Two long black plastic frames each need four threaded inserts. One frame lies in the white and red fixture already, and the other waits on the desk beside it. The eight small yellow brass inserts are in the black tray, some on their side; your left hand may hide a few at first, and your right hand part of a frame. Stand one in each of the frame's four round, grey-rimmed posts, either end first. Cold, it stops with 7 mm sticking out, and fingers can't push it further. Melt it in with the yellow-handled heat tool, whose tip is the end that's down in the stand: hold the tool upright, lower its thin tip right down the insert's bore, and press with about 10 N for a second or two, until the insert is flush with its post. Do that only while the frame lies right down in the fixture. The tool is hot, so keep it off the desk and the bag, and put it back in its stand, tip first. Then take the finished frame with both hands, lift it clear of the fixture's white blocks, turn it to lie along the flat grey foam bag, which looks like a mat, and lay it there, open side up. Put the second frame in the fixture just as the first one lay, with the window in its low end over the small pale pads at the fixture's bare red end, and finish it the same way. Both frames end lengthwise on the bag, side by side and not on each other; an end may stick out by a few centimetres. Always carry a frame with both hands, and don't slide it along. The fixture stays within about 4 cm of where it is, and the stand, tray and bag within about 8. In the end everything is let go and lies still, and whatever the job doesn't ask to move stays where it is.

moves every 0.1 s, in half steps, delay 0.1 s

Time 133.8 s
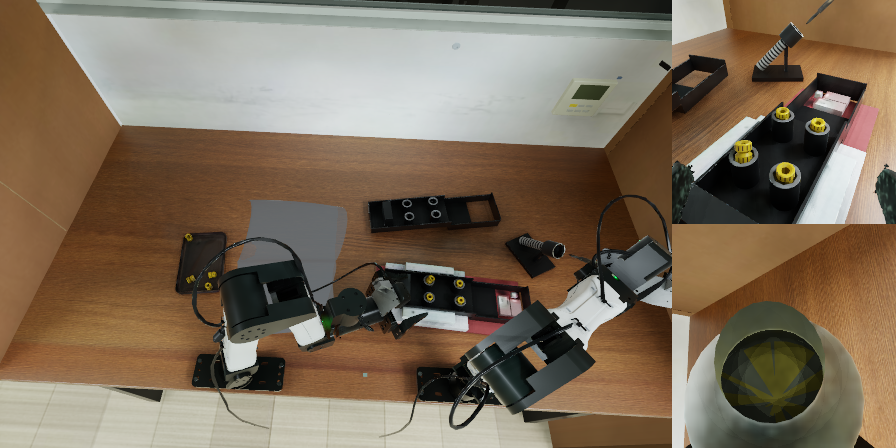C558 R656682333567562541486565426026 L549701325593512536536500407093

R482478507504486500490
R481476521506486498490
R483478519508488498490
R483478517508490498490
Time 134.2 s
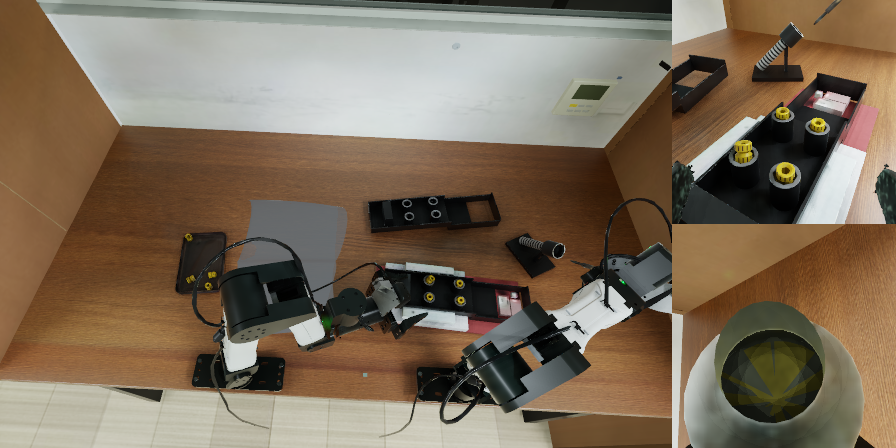C558 R656682331565563542486564424026 L549701325593512536536500407093

R483478517506490498490
R487482515506492498490
R493490510504494500490
R494496506
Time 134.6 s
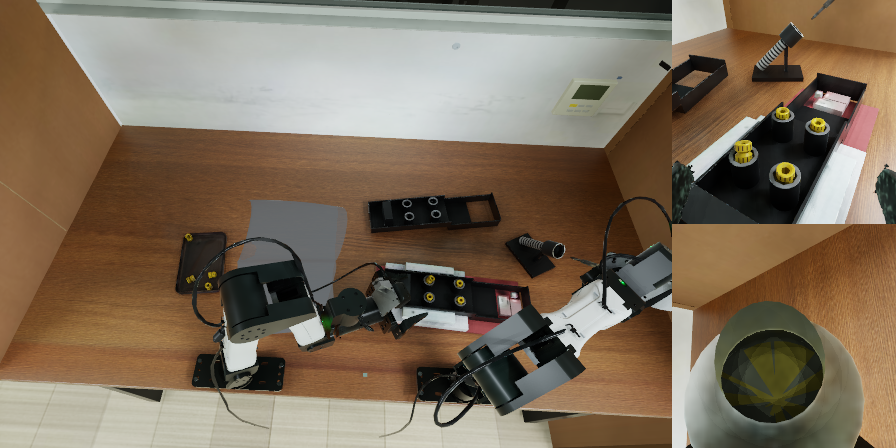C558 R654680332565561545489566426026 L549701325593512536536500407093

R496498504
hold
hold
hold
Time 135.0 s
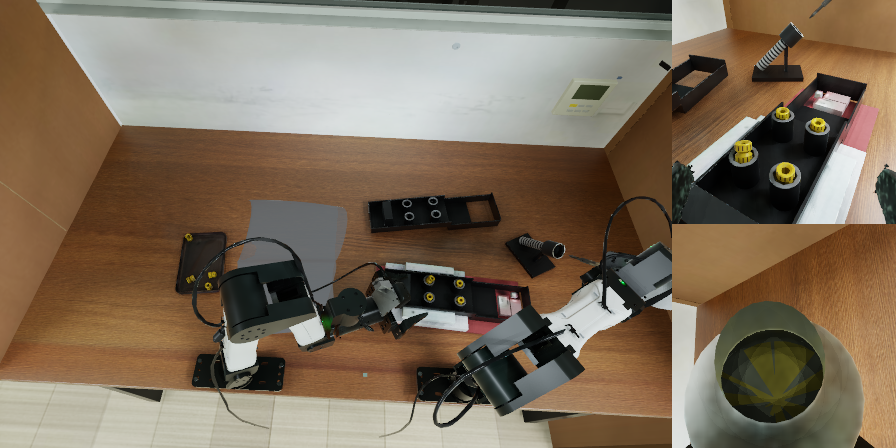C558 R654679332564561546490567426026 L549701325593512536536500407093

R468496506495482486490
R437490511493462474490
R407496513488446465490
R397512515482438465490
R395524520480436465490
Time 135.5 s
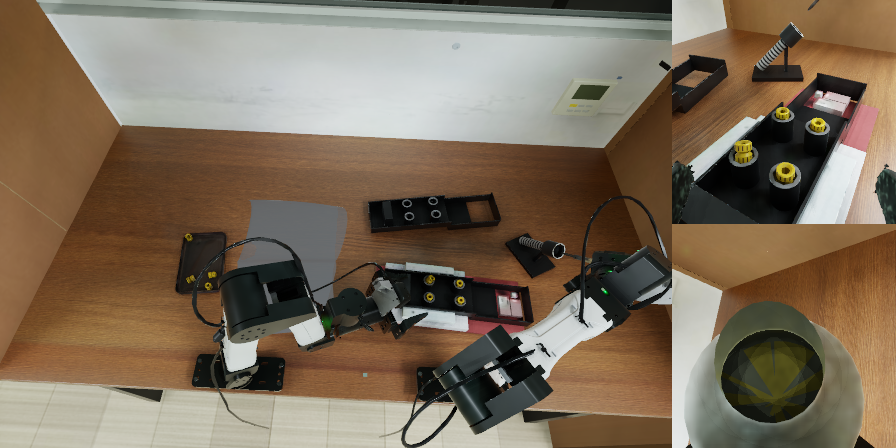C558 R643673333564550559517565426026 L549701325593512536536500407093

R395524522478434465490
R393526522478432465490
R393526522478432465490
R393524522480432463490
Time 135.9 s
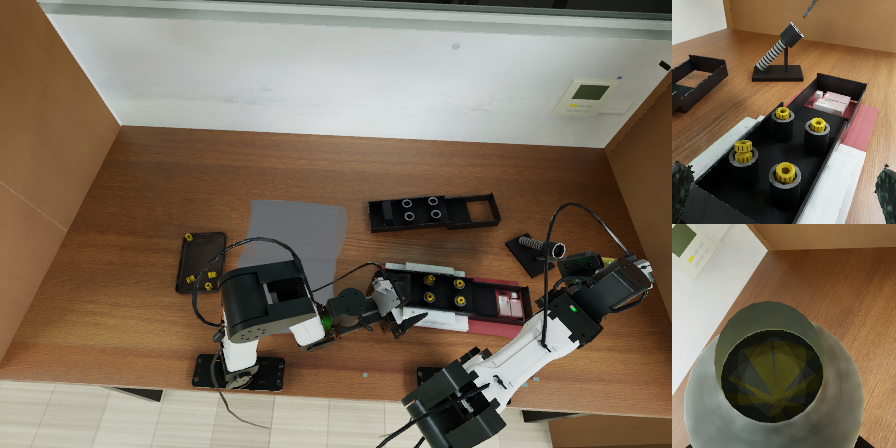C558 R627670336552542574553551433026 L549701325593512536536500407093

R393520522480432463490
R395514522482432461490
R397512521482434459490
R397506521484434457490
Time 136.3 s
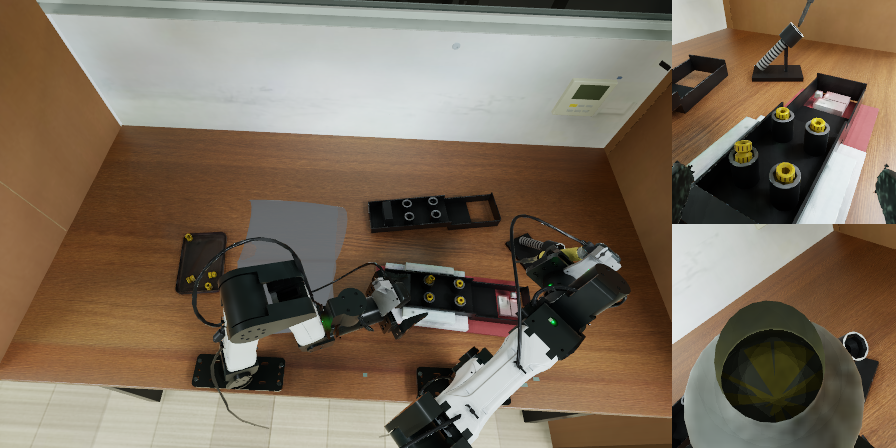C558 R610667338534538586583531453026 L549701325593512536536500407093

R397502519484434457490
R401508517484436459490
R401512515484436459490
R411518513486446465490
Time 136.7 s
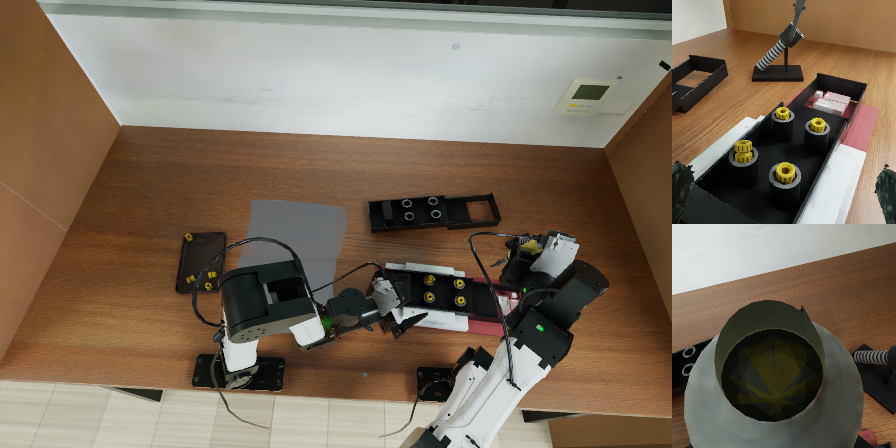C558 R592668341510542590598510484026 L549701325593512536536500407093

R422520508490454468490
R444532501495476476490
R460550496495490486490
R484556497492502496490
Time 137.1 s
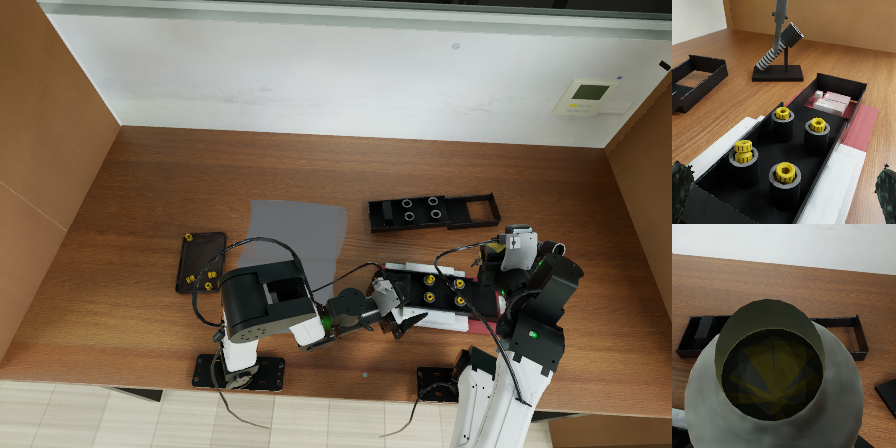C558 R579668341495542591600496507026 L549701325593512536536500407093

R508554502488510503490
R516542505488512505490
R512538503490510505490
R508536504490506507490
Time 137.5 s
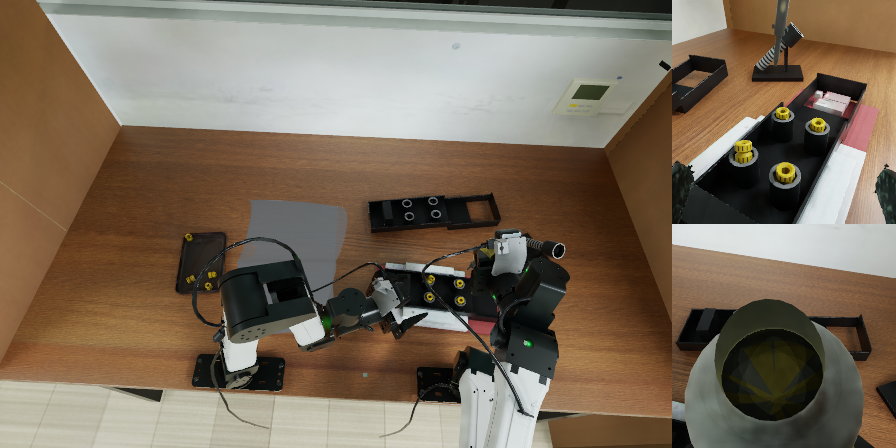C558 R578671341497542591599492507026 L549701325593512536536500407093

R506536504490506507490
R504530504492504506490
R504520504494504504490
R502512502
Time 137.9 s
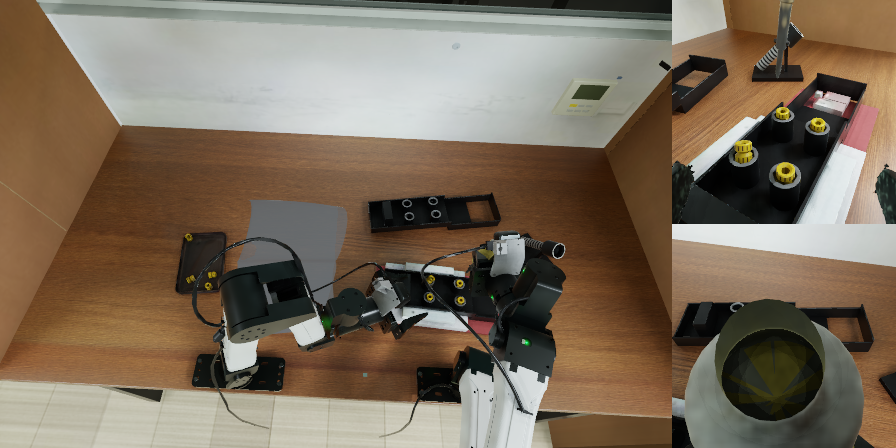C558 R578674341498545589600495505026 L549701325593512536536500407093

R500506502
hold
hold
hold
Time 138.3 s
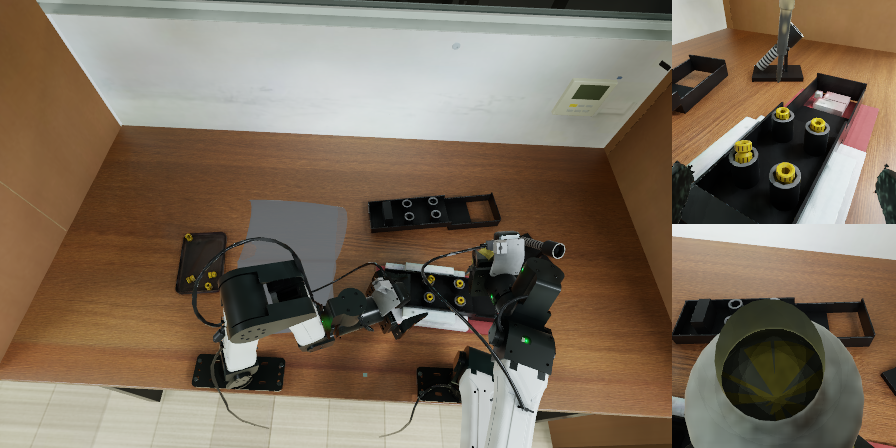C558 R578675341498546589600496504026 L549701325593512536536500407093

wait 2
R498512502494498502490
R496524502488496505490
R494534504482496509490
R492536502482494509490
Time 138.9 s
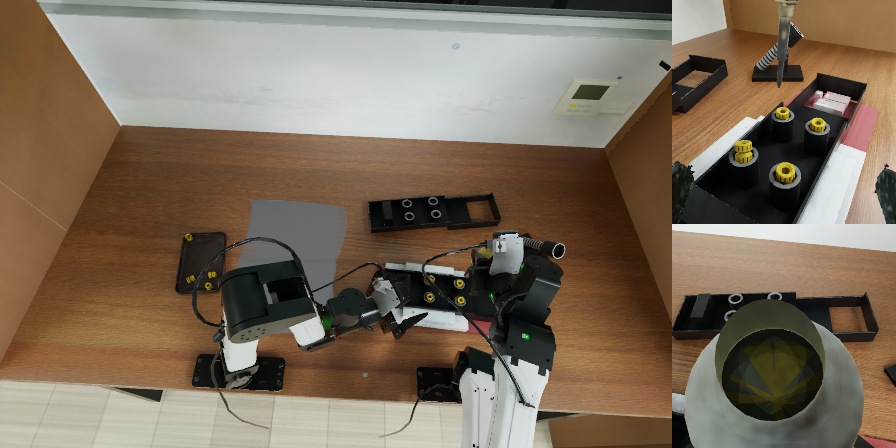C558 R579678342497550587600498505026 L549701325593512536536500407093

R490526499486494507490
R490512497494494504490
R490504497498494504490
R490502497
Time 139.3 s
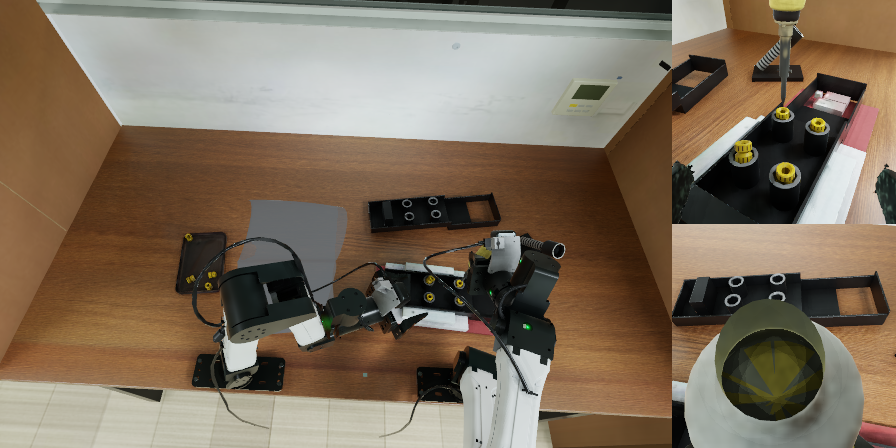C558 R579681342495554584600500505026 L549701325593512536536500407093

R492502496
R494502496
R494502496
R496500498
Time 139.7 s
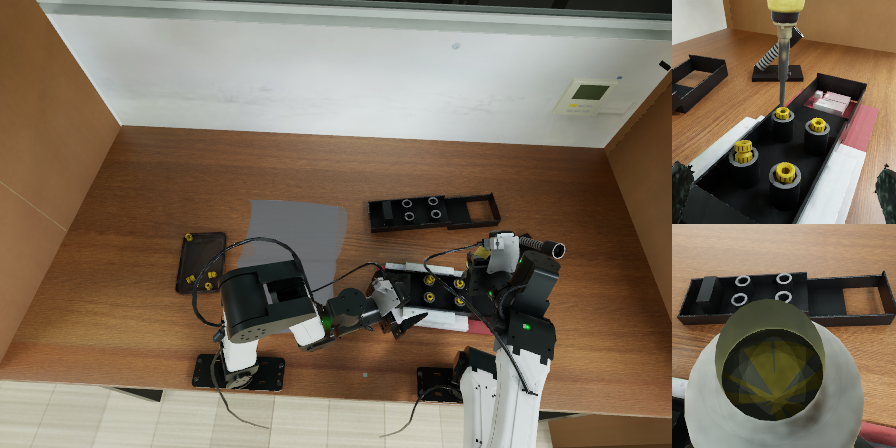C558 R577681342493555583600502507026 L549701325593512536536500407093

hold
hold
hold
hold
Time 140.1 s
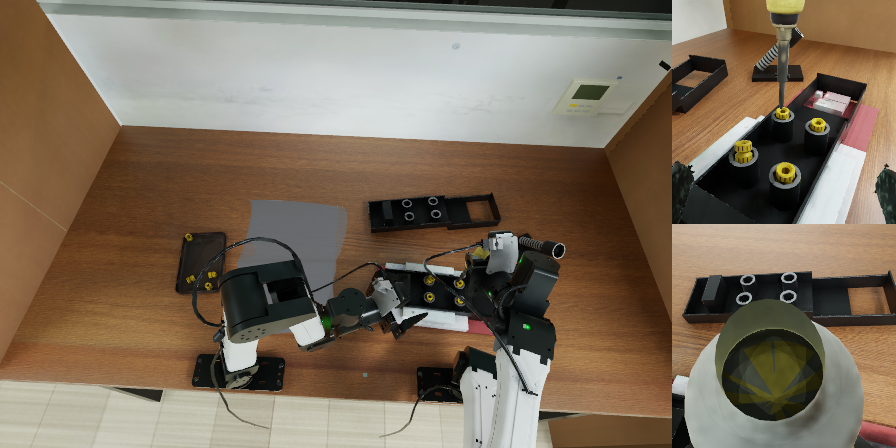C558 R577681342492555583600502509026 L549701325593512536536500407093

hold
R510502503498506496490
R516506507496508496490
R516506507496508496490
R512502505498506496490
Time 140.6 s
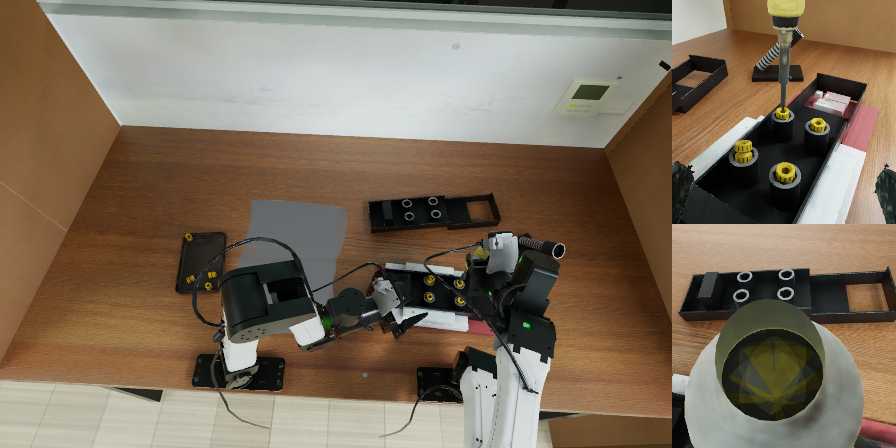C558 R578683342493557582600503507026 L549701325593512536536500407093

R510496503502504496490
R508494504502504496490
R508494504502504496490
R508494504
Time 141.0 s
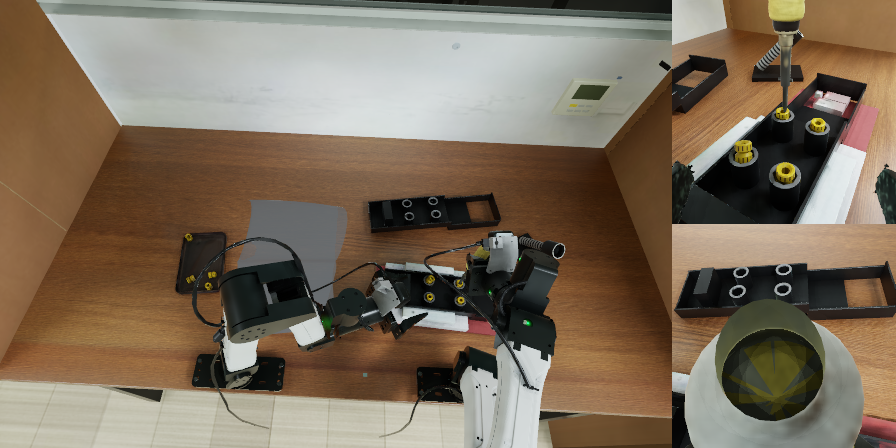C558 R578683342494557582600502506026 L549701325593512536536500407093

R506494504
R504494504
R502496502
R500496502
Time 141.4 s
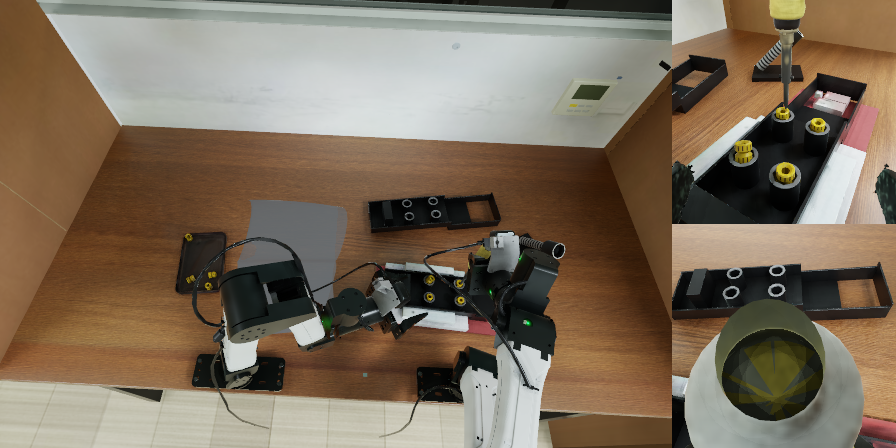C558 R579683342496557582600501505026 L549701325593512536536500407093

R500494502
R500496502
R498496500
R498496500
R498496500
R498496500
R498496500
R498496500
R494494502502498502490
R492492502504496504490
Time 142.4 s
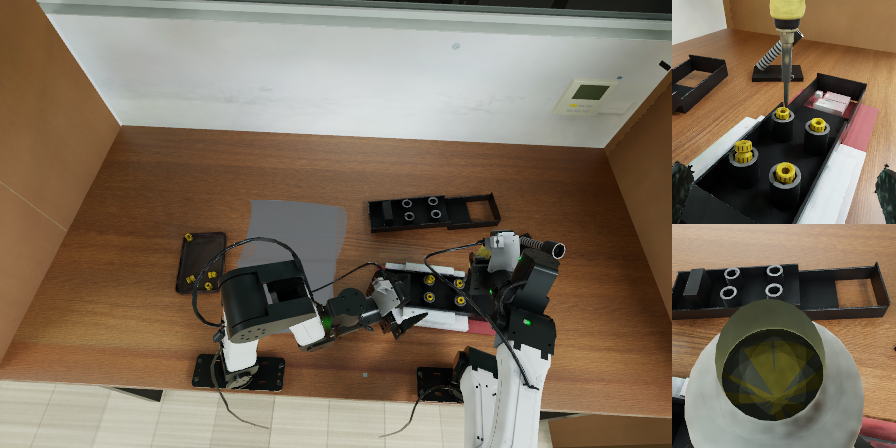C558 R579683343496557582600500505026 L549701325593512536536500407093

R494492502504496502490
R494494502
R494496500
R494496500
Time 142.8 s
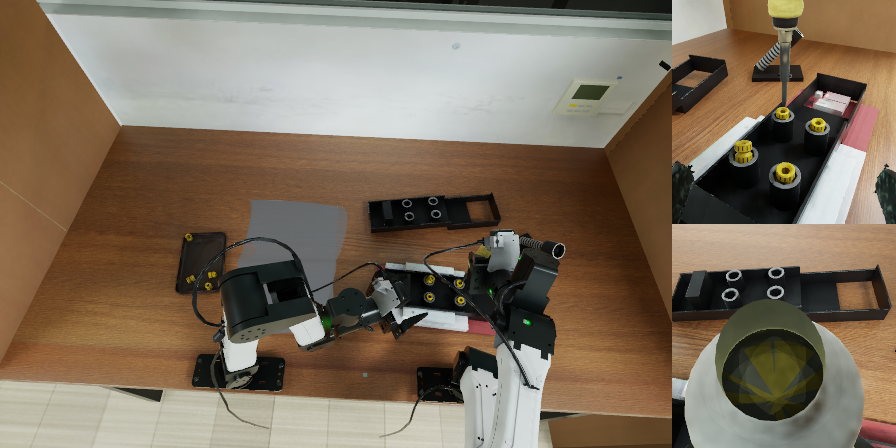C558 R579682343496556582600500505026 L549701325593512536536500407093

R494496500
R496496500
R496498500
hold
hold
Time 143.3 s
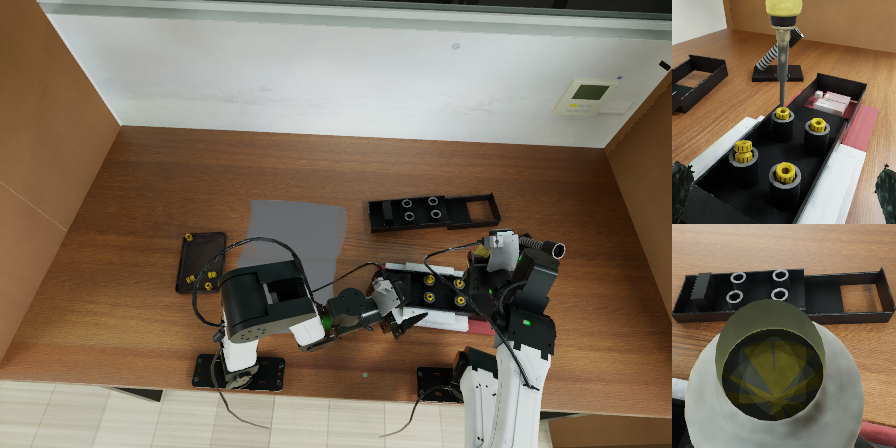C558 R578682343494556583600501506026 L549701325593512536536500407093

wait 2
R504506502496502502490
R504512502494502502490
R504520504490502503490
R504524506488502505490
R506530508486502505490
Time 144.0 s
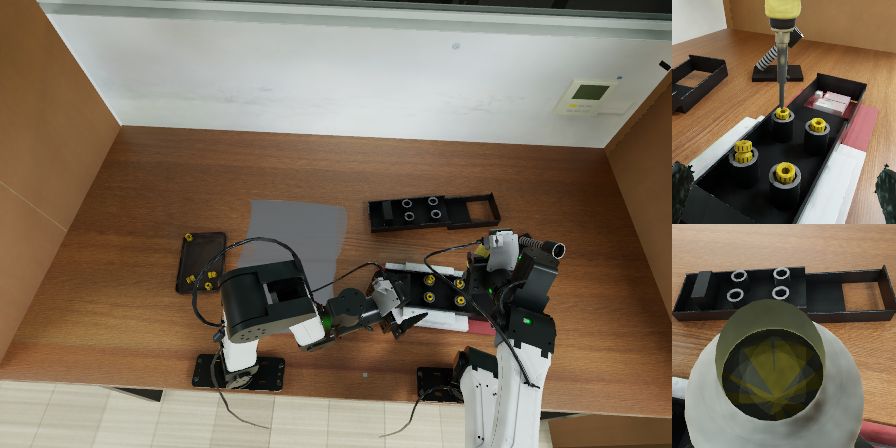C558 R578683343493558581600502506026 L549701325593512536536500407093

R508530508486502505490
R506528504486502505490
R504524502488502503490
R502518500490502503490
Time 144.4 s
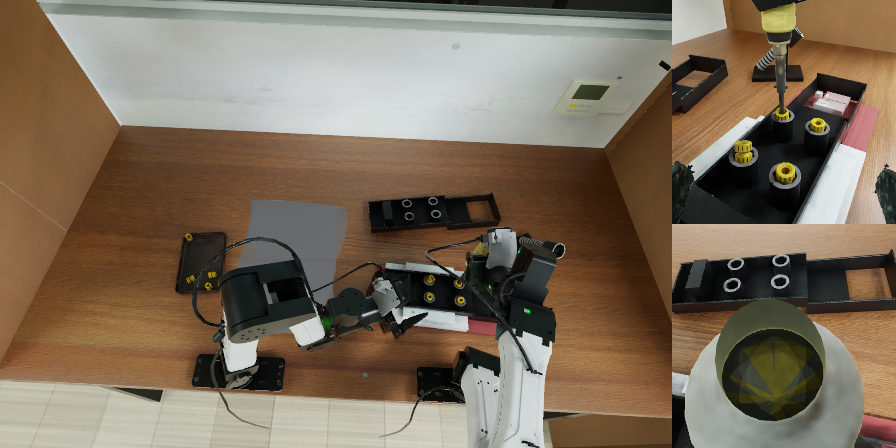C558 R579686345493561579600504506026 L549701325593512536536500407093

R502516498492502502490
R499522486504500498490
R495530474516498493490
R491546472514498493490
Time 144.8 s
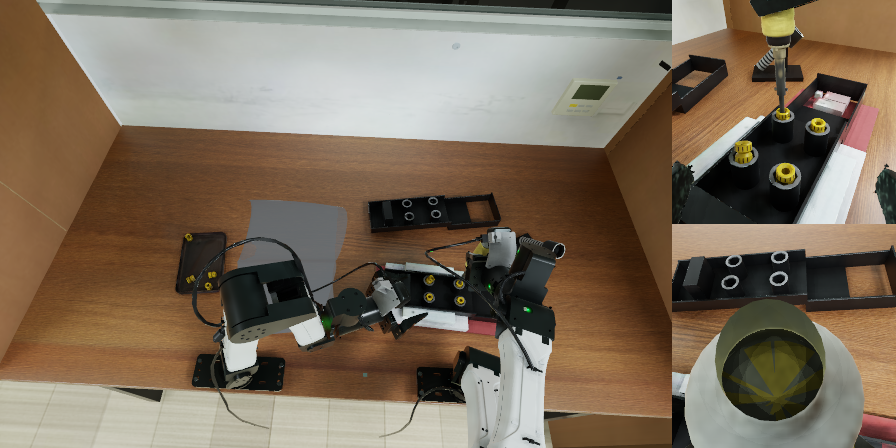C558 R579687344493560580600503506026 L549701325593512536536500407093

R495552478506498496490
R497552490
R500550492
R500540494494500500490
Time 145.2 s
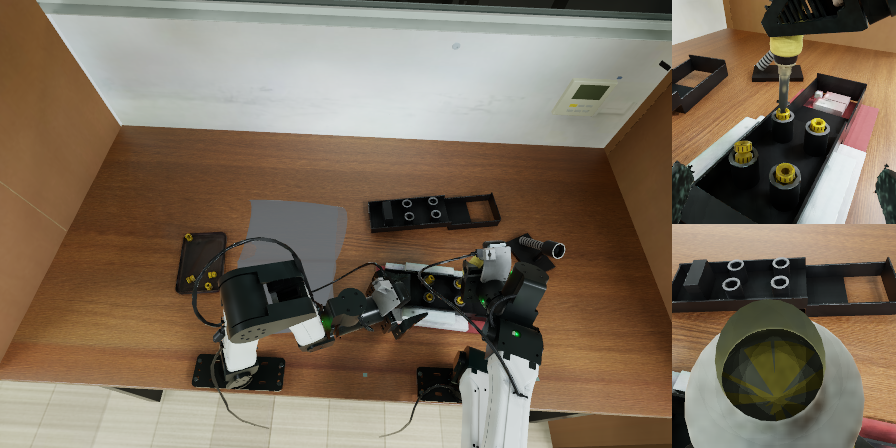C558 R578690342495553585600499507026 L549701325593512536536500407093

R500540492492500502490
R500542492490500503490
R500542492488500503490
R499542490488500503490
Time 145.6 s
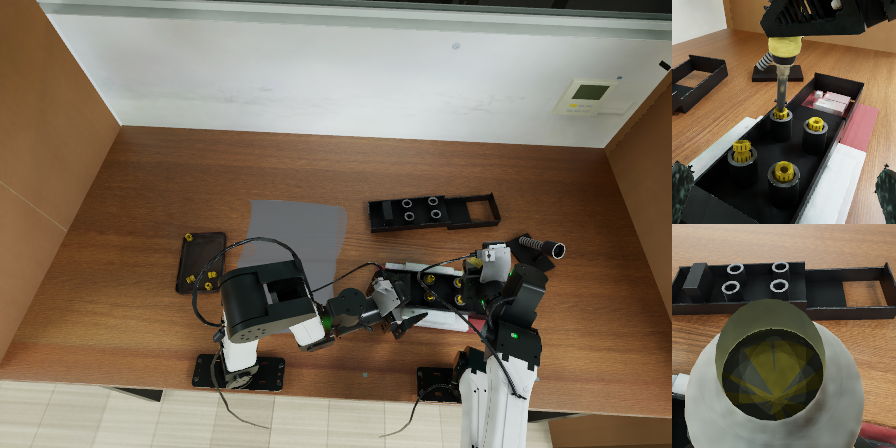C558 R578690342495551586600499507026 L549701325593512536536500407093

R499542490488500503490
R499542490488500503490
R500540492488500503490
R500540492488500503490
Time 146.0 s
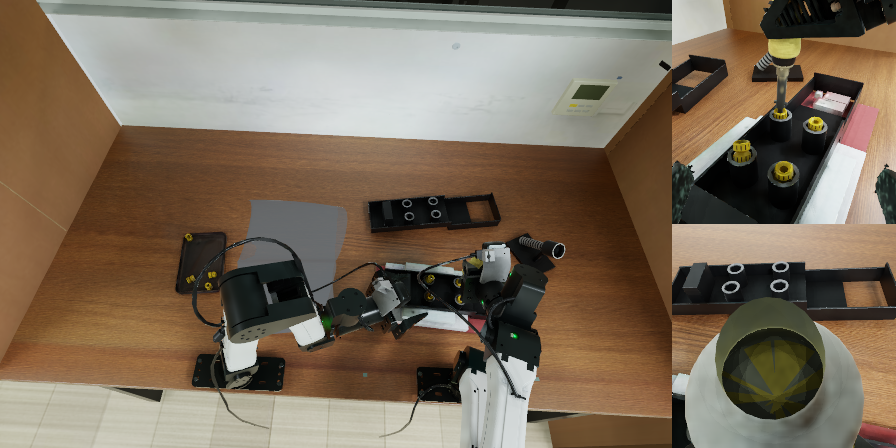C558 R578691342494551586600499507026 L549701325593512536536500407093

R499540490488500503490
R499540490488500503490
R499538490488502503490
R499538490488502503490
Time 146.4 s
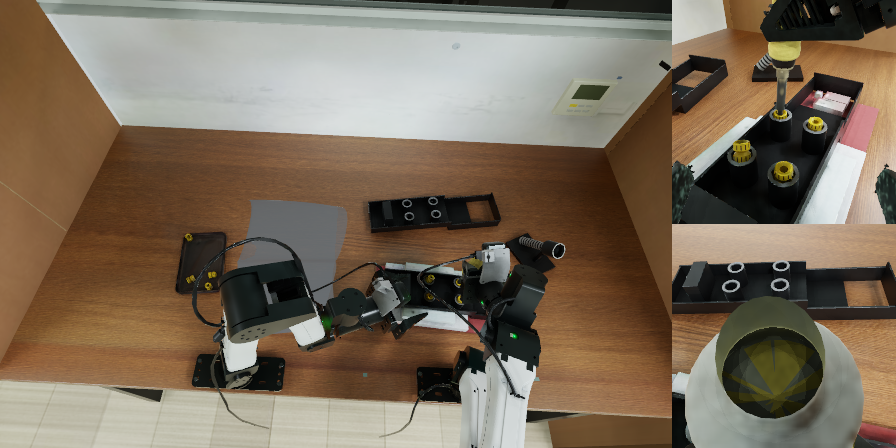C558 R578691342494551586600498508026 L549701325593512536536500407093

R499536490488502503490
R501536490488502503490
R502534492488502503490
R500532492488502503490
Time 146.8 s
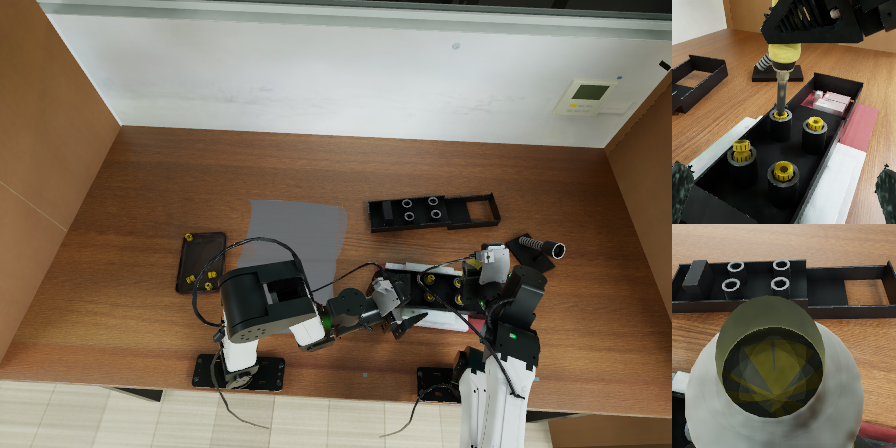C558 R578692342494551586600498508026 L549701325593512536536500407093

R500532492490502503490
R500532492490502503490
R502530492490502503490
R502530492490502503490
R500530492490502503490
R500530492490502503490
R500530492490502503490
R502530492490502503490
R502530492490502503490
R500530492490502503490
R500530492490502503490
R499514490498502500490
R499498490506502496490
R497484490512502493490
R499470490516502493490
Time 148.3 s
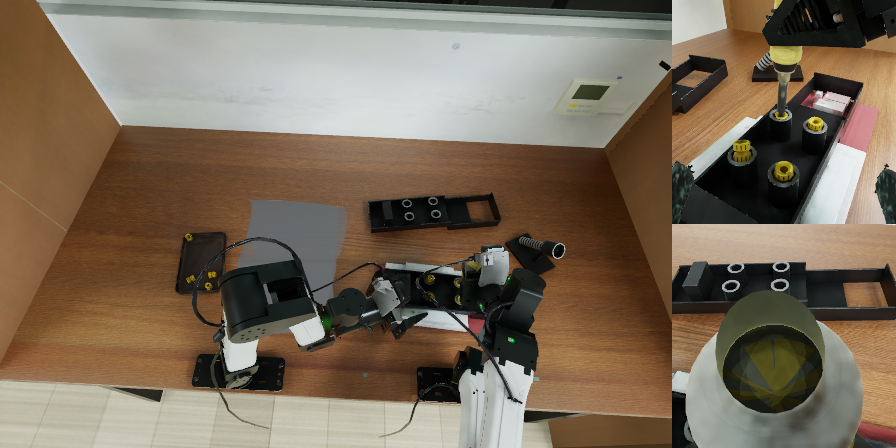C558 R578692341495548587600497508026 L549701325593512536536500407093

R501456490522502491490
R500442492525502489490
R498434492529500488490
R498422494533500486490
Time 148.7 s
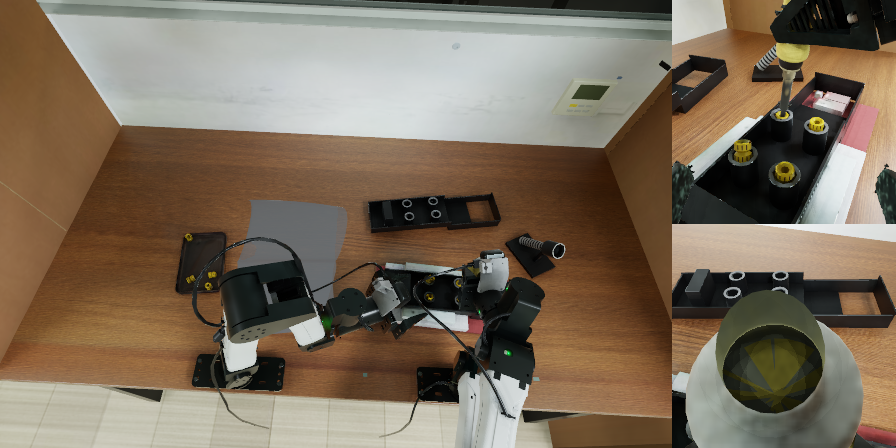C558 R577690339496543590600494507026 L549701325593512536536500407093

R500428498529500488490
R502436500526500491490
R502436504522500491490
R502436504522500491490
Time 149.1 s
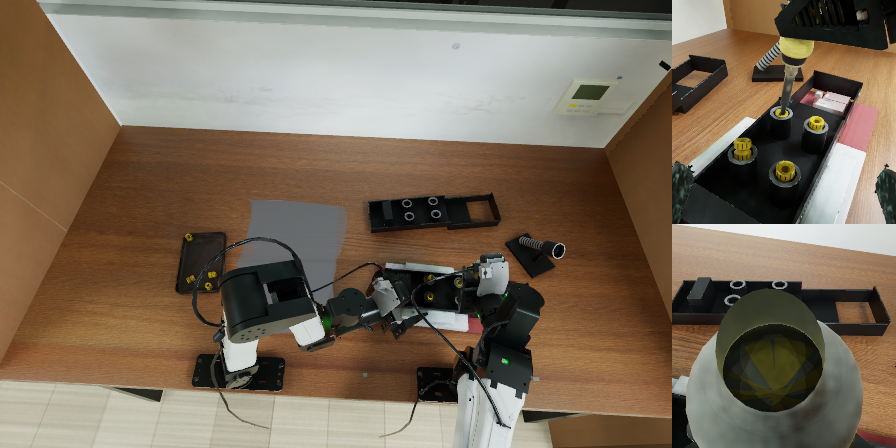C558 R577689338497540591600493507026 L549701325593512536536500407093

R502436504522500491490
R502436504522500491490
R502438504522500491490
R502444504518500491490
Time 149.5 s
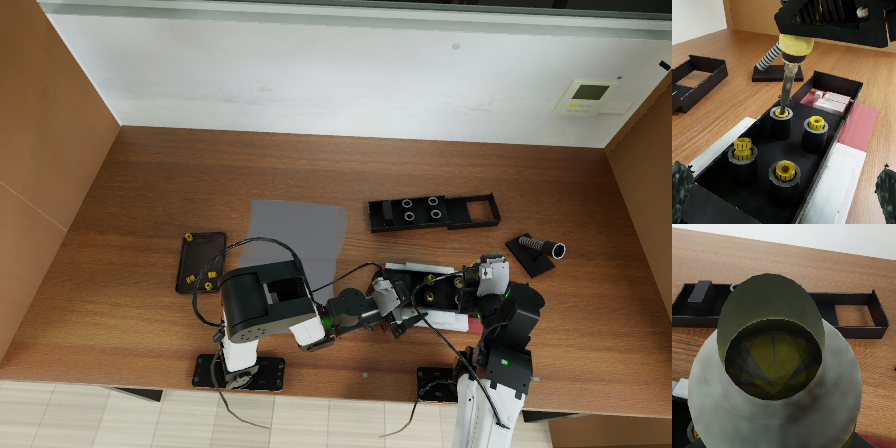C558 R577687339497537593599492507026 L549701325593512536536500407093

R502464500510502493490
R502496496
R502520498492502502490
R502522498492502502490
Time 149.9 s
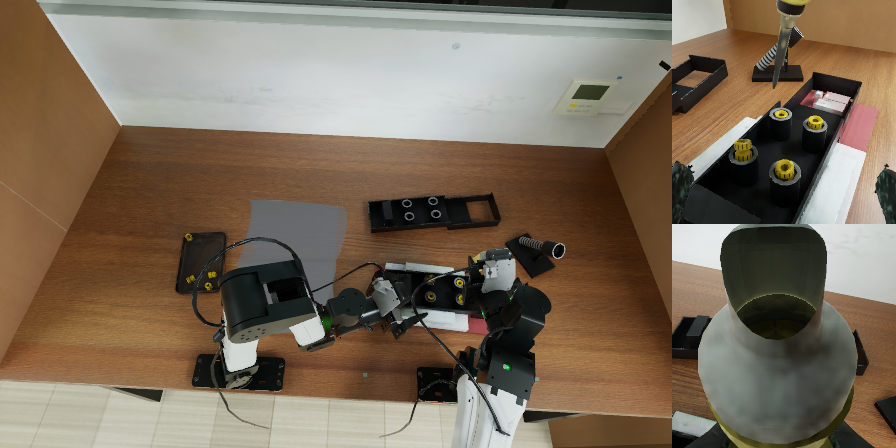C558 R577678339498528596599486506026 L549701325593512536536500407093

R500520500492500502490
R500518500494500502490
R500514500
R500514502
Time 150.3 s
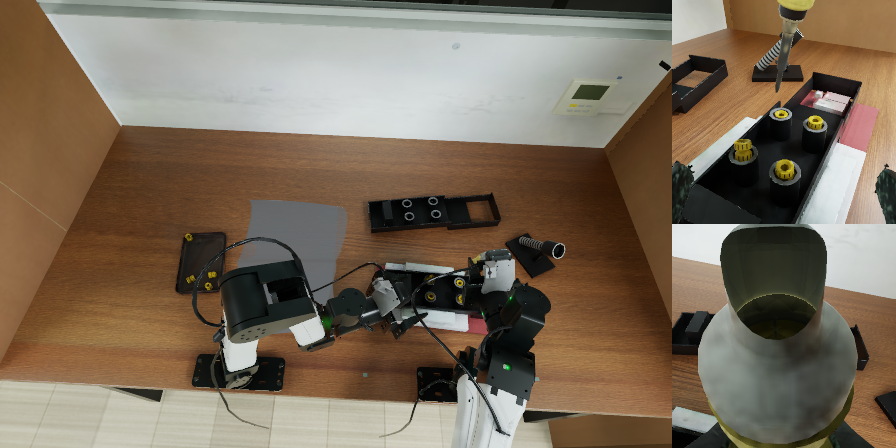C558 R577679339498529596599487506026 L549701325593512536536500407093

R500512502
R500512502
R500510500
R500510500
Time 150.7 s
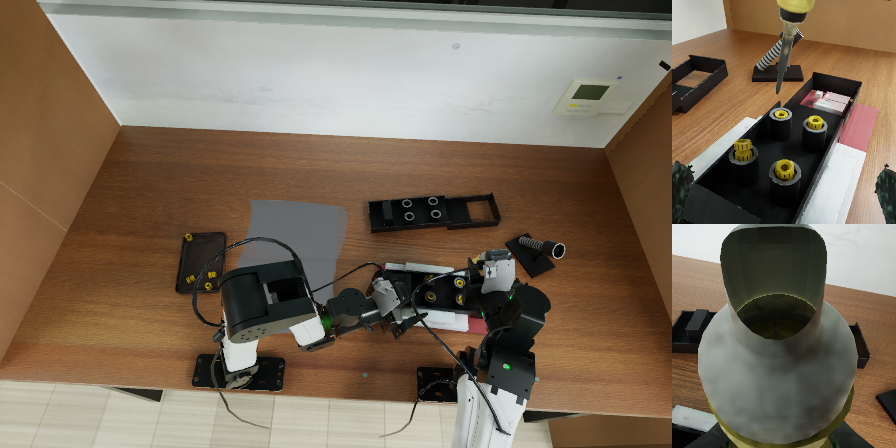C558 R577680339498530595599487506026 L549701325593512536536500407093

R500508500
R500504500
hold
hold
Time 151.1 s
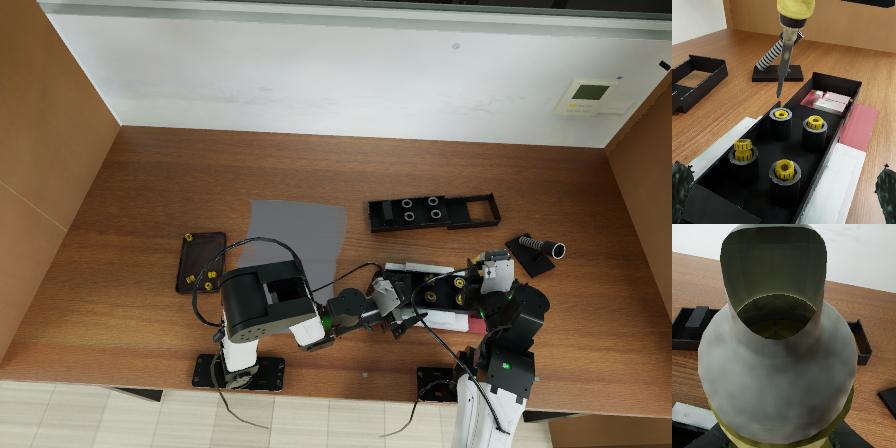C558 R577681339498531595599488506026 L549701325593512536536500407093

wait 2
R499494486490502505490
R500490470482502509490
R500468462484504509490
R496454464488500509490
R489464479500494502490
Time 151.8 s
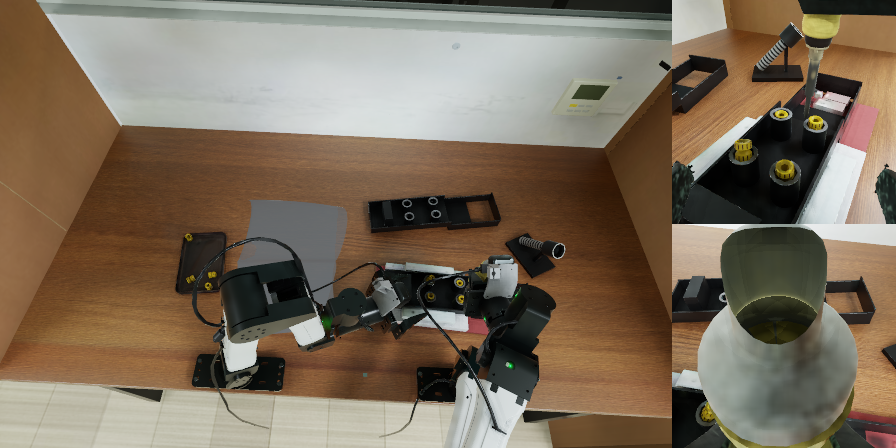C558 R579684333501546589600495501026 L549701325593512536536500407093

R485480491506490500490
R482486497508488498490
R484486497508490500490
R486488499508492500490
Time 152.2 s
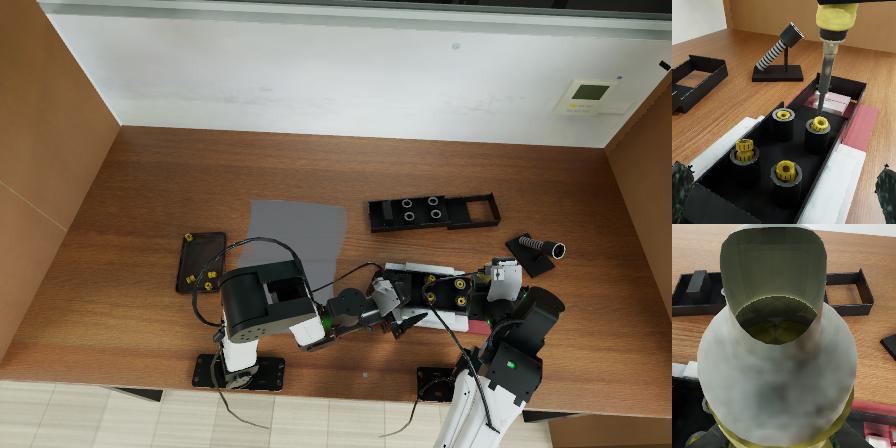C558 R579683332500547588600496502026 L549701325593512536536500407093

R486488499506494500490
R486490499506494500490
R490490499504496502490
R492492498
